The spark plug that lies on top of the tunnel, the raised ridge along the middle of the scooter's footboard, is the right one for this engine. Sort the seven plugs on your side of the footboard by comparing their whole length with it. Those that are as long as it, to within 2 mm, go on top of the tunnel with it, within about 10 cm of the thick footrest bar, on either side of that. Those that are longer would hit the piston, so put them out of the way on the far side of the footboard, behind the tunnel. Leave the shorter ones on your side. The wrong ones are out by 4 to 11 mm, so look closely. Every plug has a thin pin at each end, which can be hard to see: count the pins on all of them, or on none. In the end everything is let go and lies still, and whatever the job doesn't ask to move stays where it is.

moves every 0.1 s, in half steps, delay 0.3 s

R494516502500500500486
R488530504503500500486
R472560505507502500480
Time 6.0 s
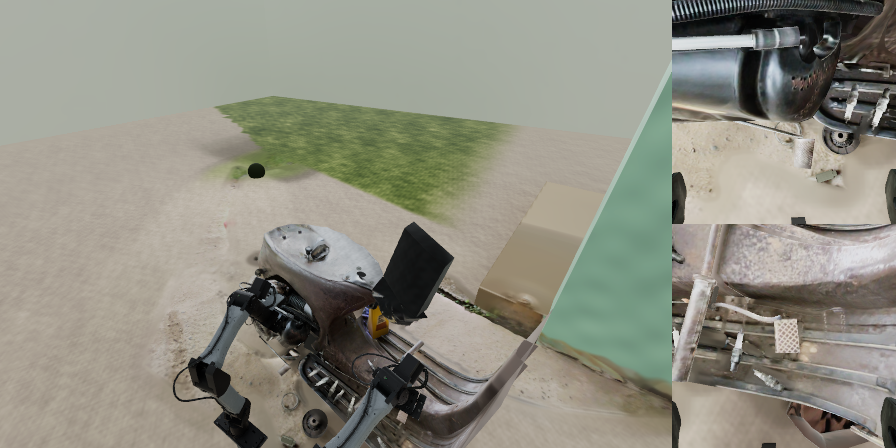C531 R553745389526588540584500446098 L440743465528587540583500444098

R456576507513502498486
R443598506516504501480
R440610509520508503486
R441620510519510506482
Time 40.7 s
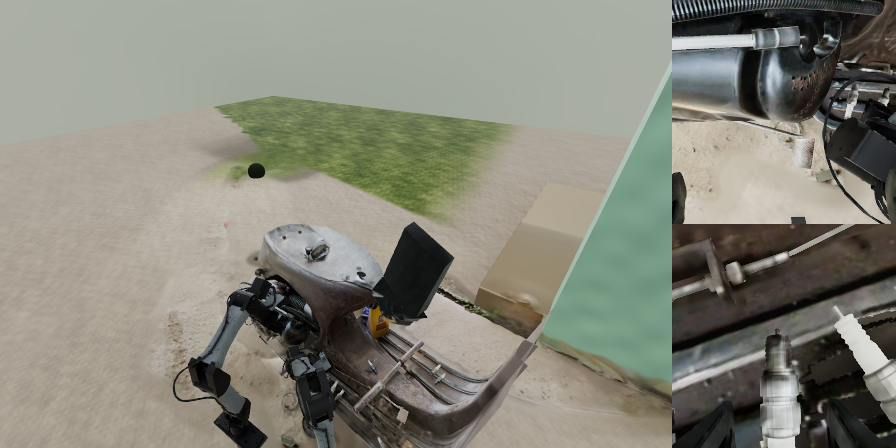C531 R488816450553578533552501414046 L439744465528588540583500444098

hold
hold
hold
hold
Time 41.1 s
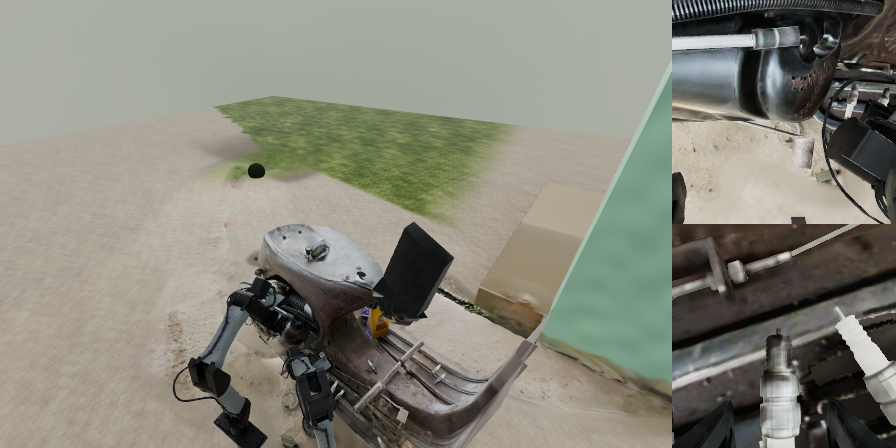C531 R488816450553578533553500415046 L439744465528588540583500444098

R500500500500500500462
R500500500500500500462
R500500500500500500482
R500500500502500499488
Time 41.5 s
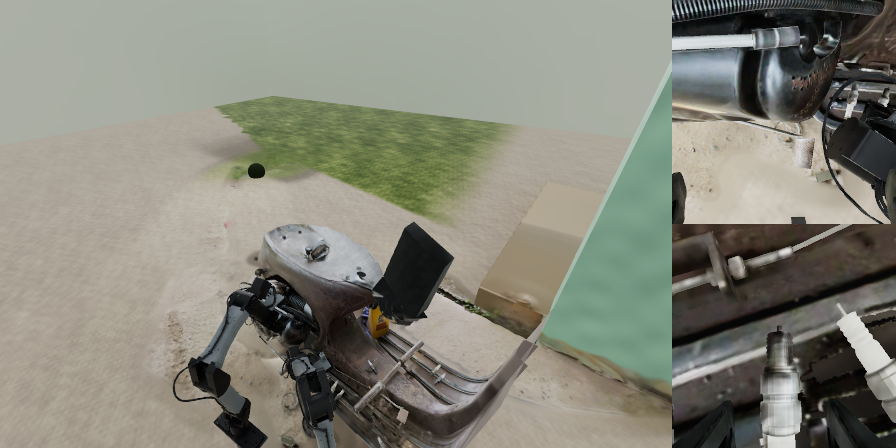C531 R488816449552579532553500415026 L439744465528588540583500444098

R500500500502500499488
R500500500499500498488
R499486508
R497472520
R495446523
R493422527508500501490
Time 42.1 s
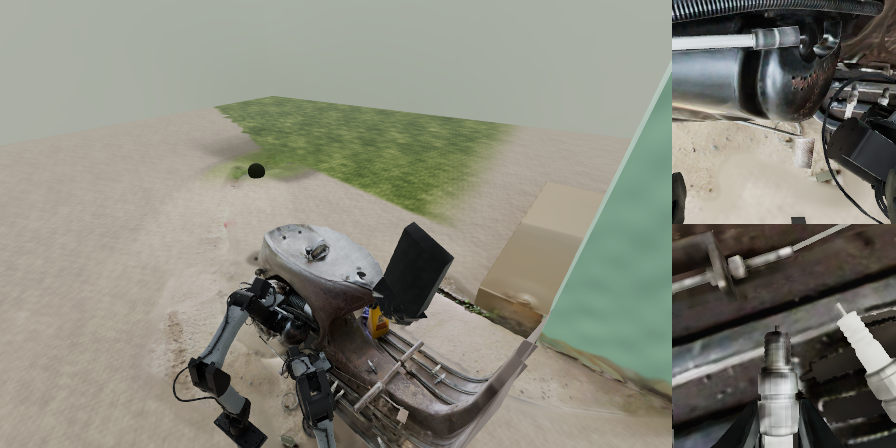C531 R488816449552579532553499415020 L439744465528588540583500444098

R495418523512500503490
R495420521513500505490
R495428521515500504490
R493428525517500507490
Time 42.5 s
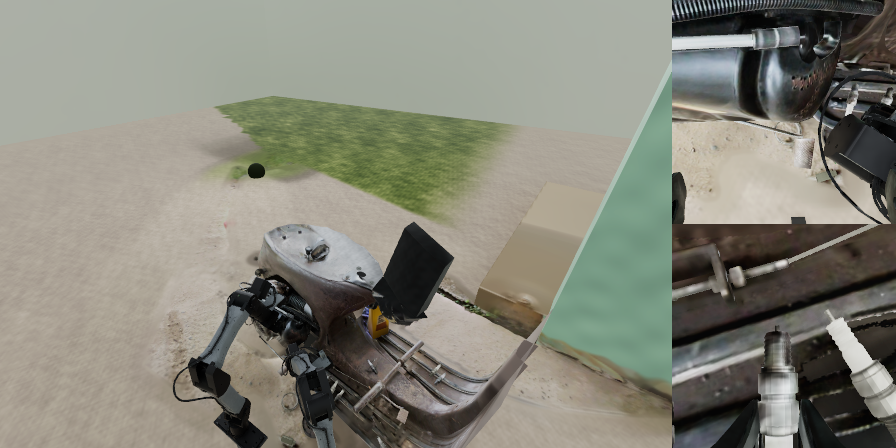C531 R488813449554579528553494415020 L439744465528588540583500444098

R493432527519500506490
R493436525516500506490
R493438525516500506490
R493438525516500506490
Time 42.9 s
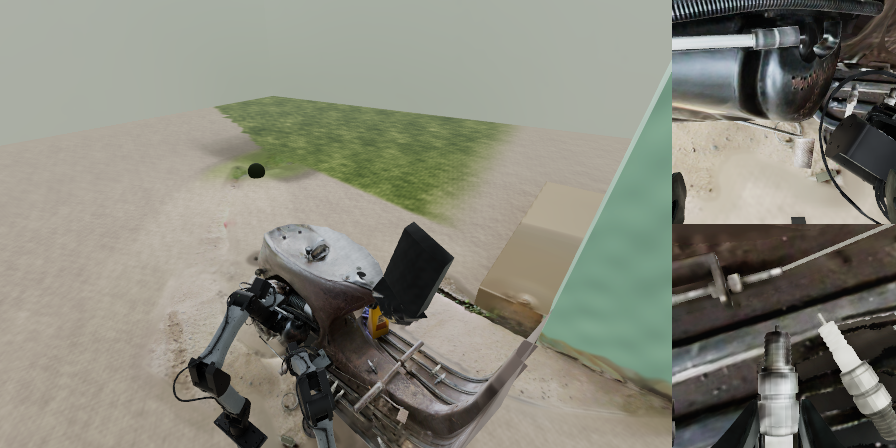C531 R488812448554579527553493415020 L439744465528588540583500444098

R494448522515500504490
R498468514510500503490
R502492503
R504502499
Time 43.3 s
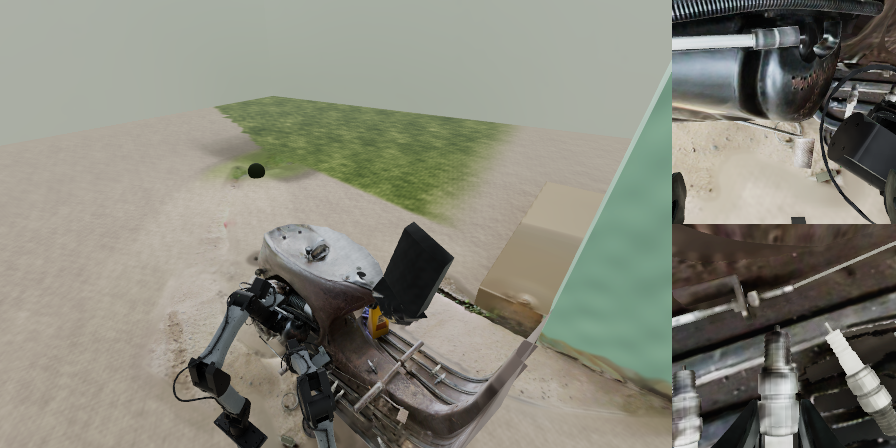C531 R487805451552579532553499415020 L439744465528588540583500444098

R503504498
R500504497
R500504497
R500504497
R500504497
R500504497
R500504497
R500504497
R502504499
R507488493
R513472488
R543448471500498500490
R571428454
R601424435501494502490
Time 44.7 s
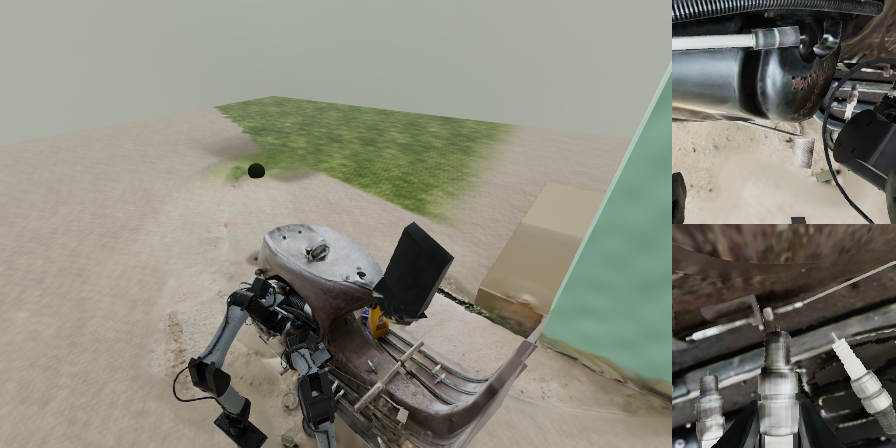C531 R488803451552579533553500415020 L439744465528588540583500444098

R610432431500490503490
R613450424495486503490
R611462425492482506490
R611472425491480504490
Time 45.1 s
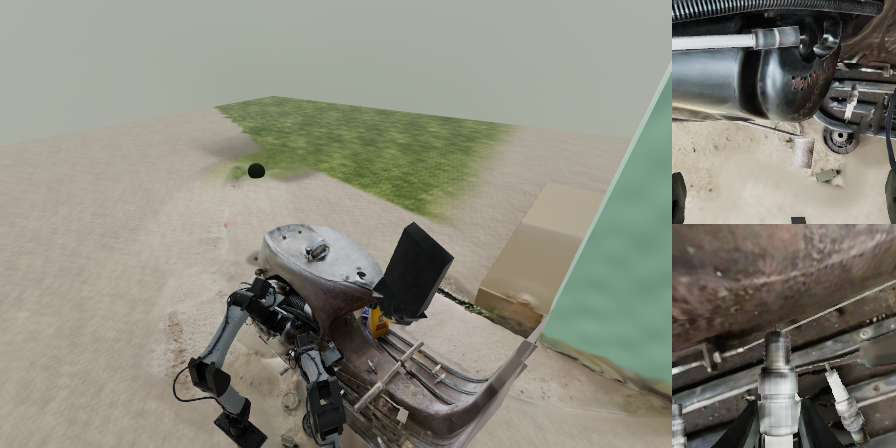C531 R503789441553578535552503415020 L439744465528588540583500444098

R609476429492478506490
R610482433490474507490
R611486438490472507490
R611492445490470507490
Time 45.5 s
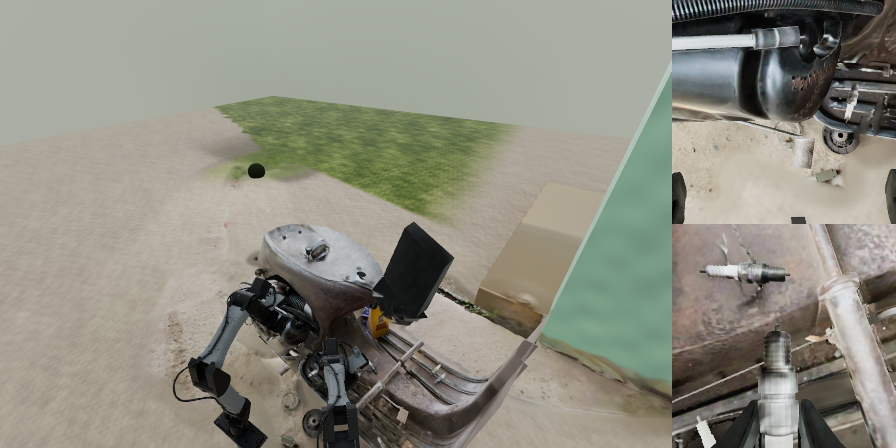C531 R526780428551578537554504416020 L439744465528588540583500444098

R609498453491468509490
R612504467493466510490
R614508480494464512490
R616510508498462511490
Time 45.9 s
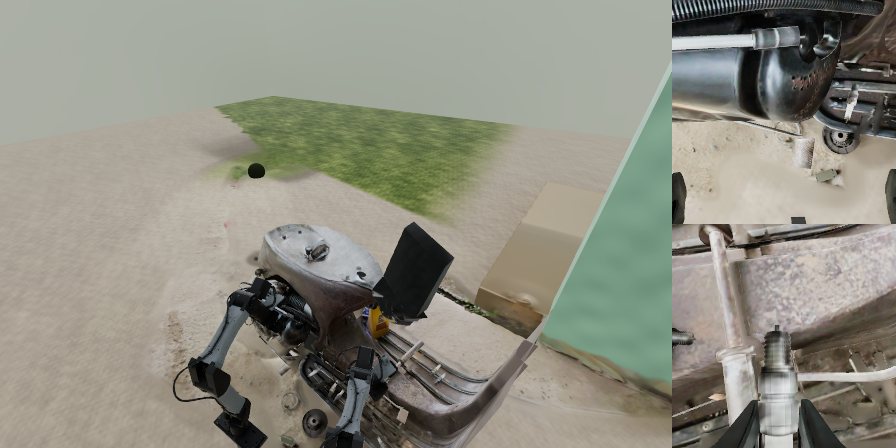C531 R550775416549579536556504417020 L439744465528588540583500444098

R624510536501462509490
R619522570506462508490
R612532592507464507490
R592544618509468509490
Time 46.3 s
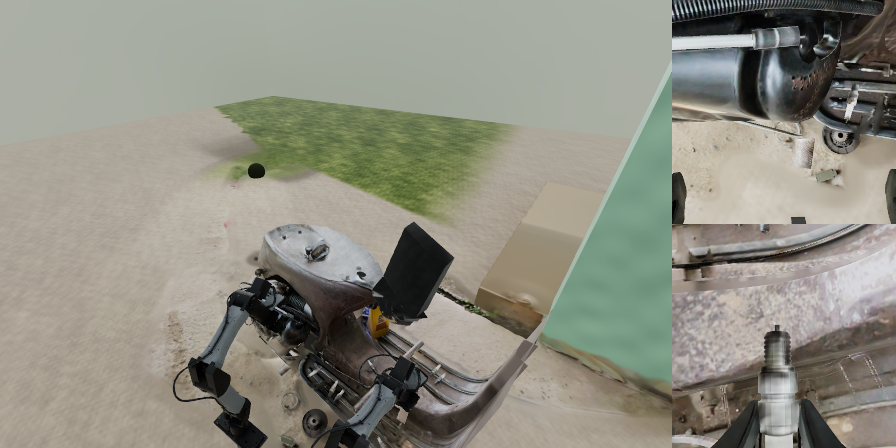C531 R573777409544583535561501420020 L439744465528588540583500444098

R577552632509472509490
R558558643509476509490
R545564648509480509490
R525572655509480509490
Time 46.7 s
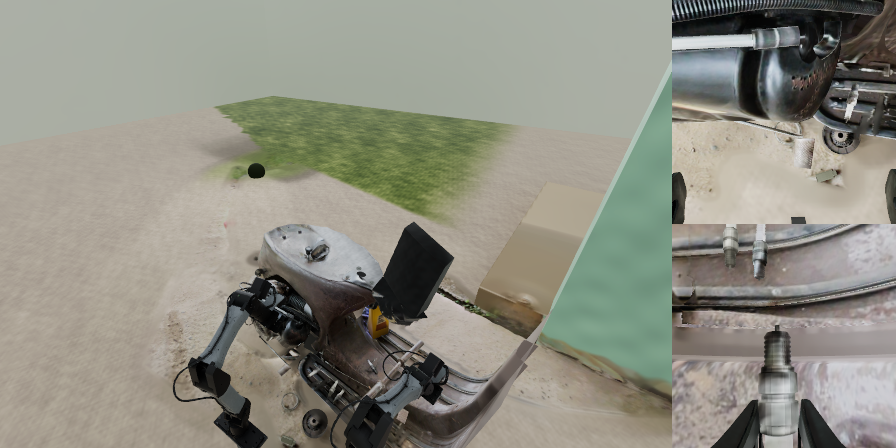C531 R592784423537584539569503428020 L439744465528588540583500444098

R509580656509482509490
R499588643507486510490
R494594630505488511490
R492592592507492510490
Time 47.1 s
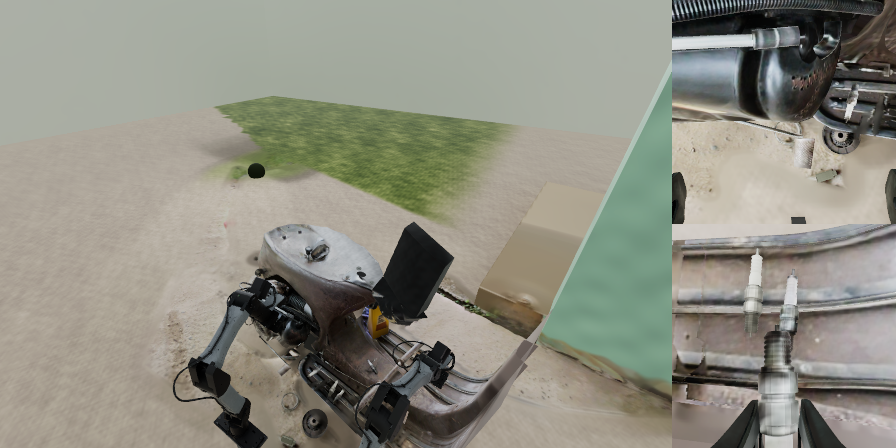C531 R601795445534584543574504433020 L439744465528588540583500444098

R490586561507496510490
R490568537506498508490
R489554530507498507490
R487542527507498507490
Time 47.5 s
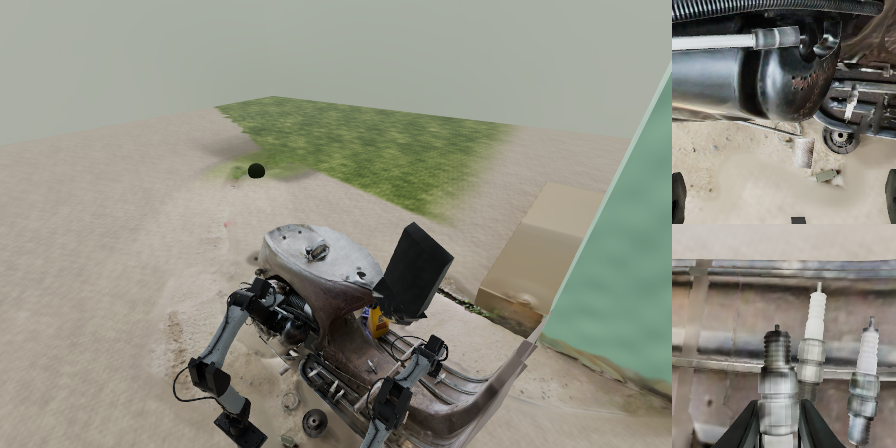C531 R602809459530585543577505436020 L439744465528588540583500444098

R482544520504496509490
R478550514501496512490
R478550514501496512490
R477550512501496512490
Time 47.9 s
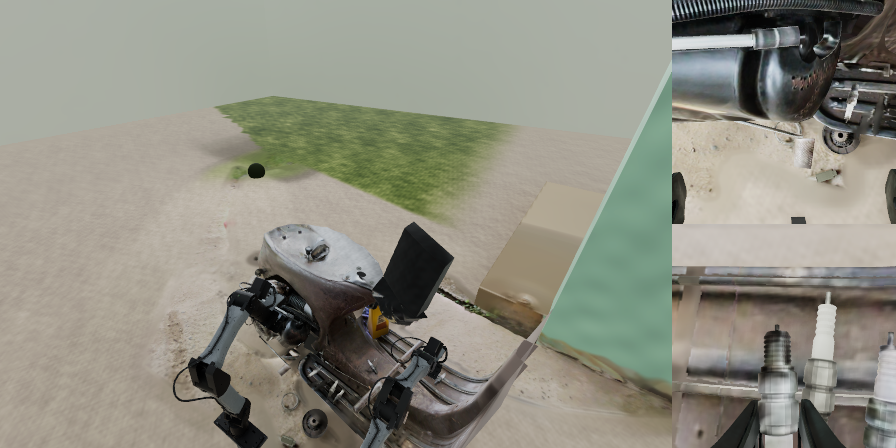C531 R604811461532583546577505436020 L439744465528588540583500444098

R477550512501496512490
R475550510499496513490
R477544509498496511490
R481526508500498507490
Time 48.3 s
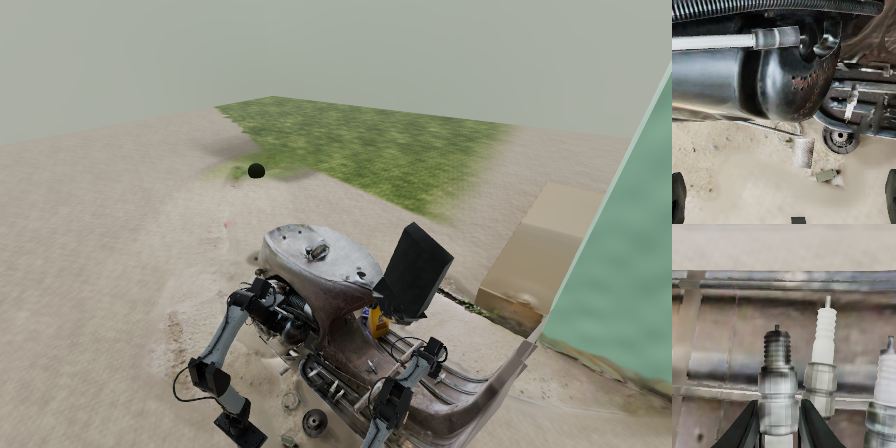C531 R604811461532583546577506436020 L439744465528588540583500444098

R489508505
R494506502
R495506496
R495506496
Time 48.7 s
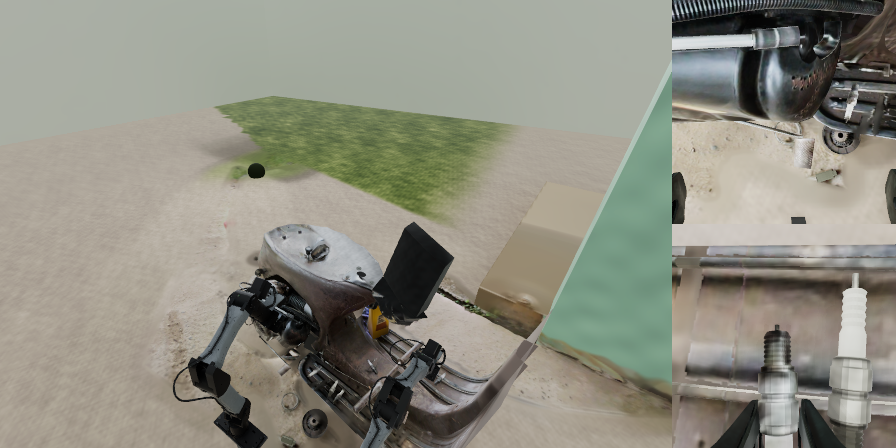C531 R602816463529584547577509437020 L439744465528588540583500444098

R495506496
R496506498
R496506498
R496506498
R496506498
R496506498
R496506498
R498504497
R498504497
R496504498498500501514
R497504500498498501508
hold
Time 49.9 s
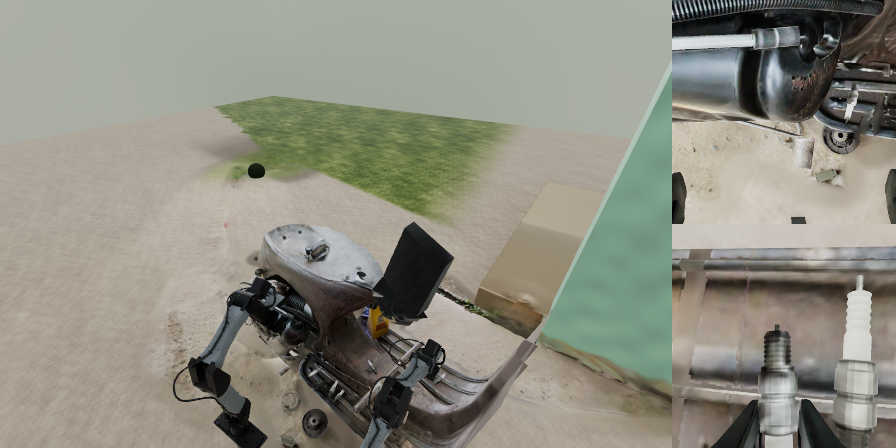C531 R602816463529583547577509437020 L439744465528588540583500444098

R508500497
R506500498
R506500498
R506500498
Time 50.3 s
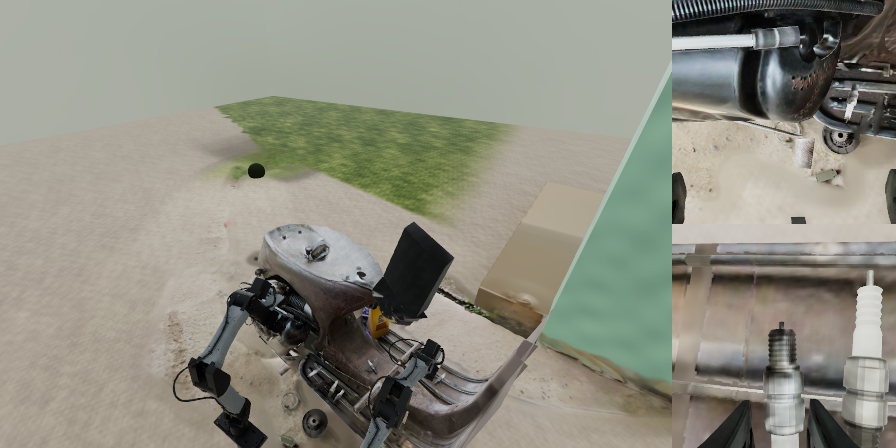C531 R601816463528584547577509437028 L439744465528588540583500444098

R513482508
R520464518
R518430514505500497506
R512398506509500491506
R518378487512500489500
R529360475516500484500
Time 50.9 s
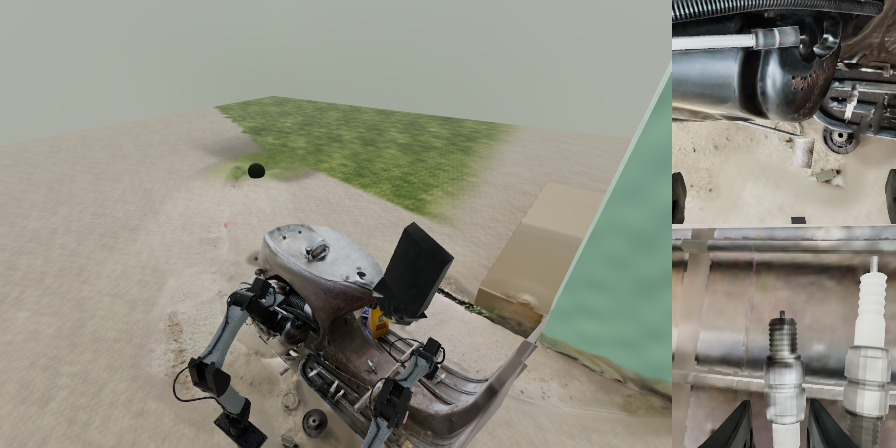C531 R599816462523588542577510437030 L439744465528588540583500444098

R515350438518498480500
R502350400516498478500
R470362389514496478500
R444376398512494479500
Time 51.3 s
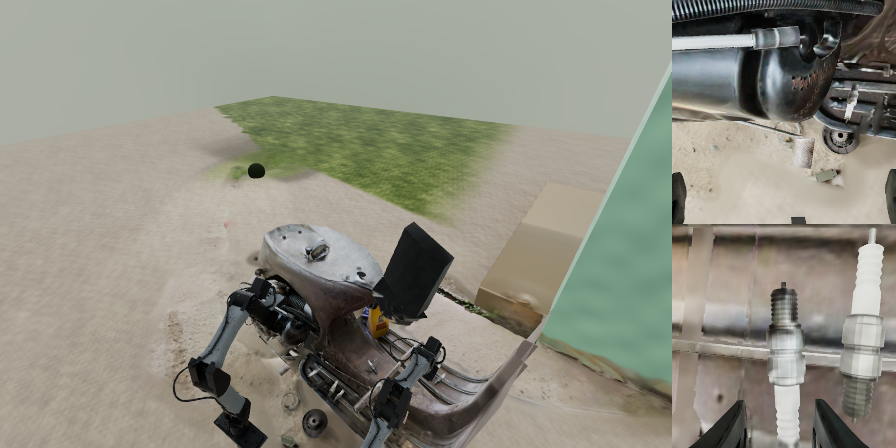C531 R597812456521589540577510437033 L439744465528588540583500444098

R413394417510492480500
R398406433510490480500
R381416447508490480500
R374428458506490481500
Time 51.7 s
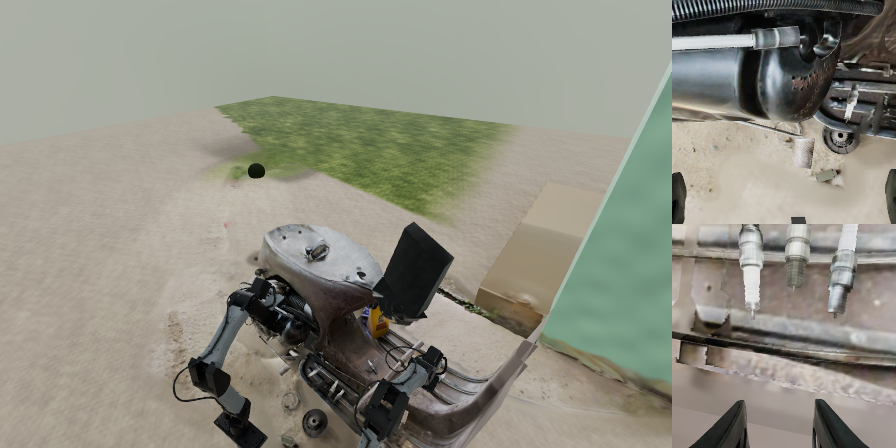C531 R587800436524588542578508438033 L439744465528588540583500444098

R377426470506494478500
R382424476510498476500
R381430485511502477500
R379440486510506480500
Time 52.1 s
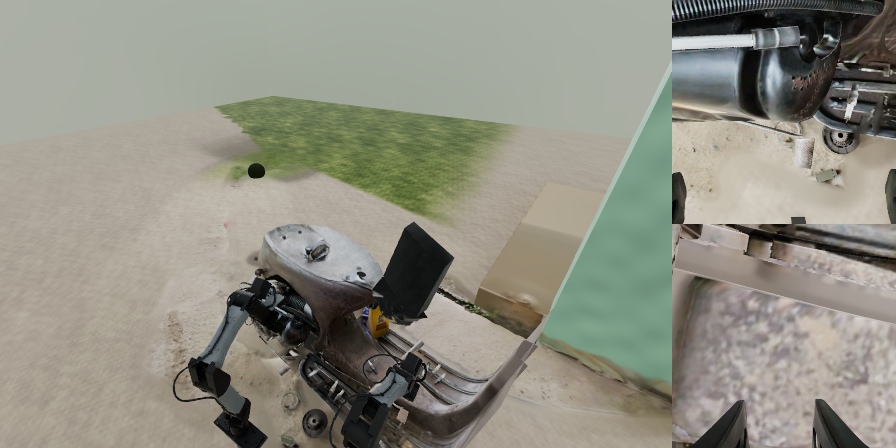C531 R562795427521588542584506447033 L439744465528588540583500444098

R379448493509508481500
R381452499510510483500
R384458510513512483500
R384462514514514485500
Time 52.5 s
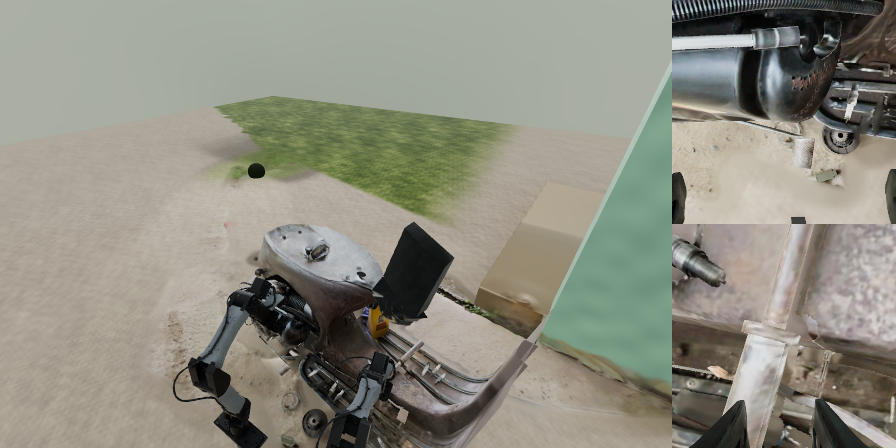C531 R536790424522588543589500454033 L439744465528588540583500444098

R387472524515516487500
R389480538518518487500
R405494556519518489500
R418498571523518491500
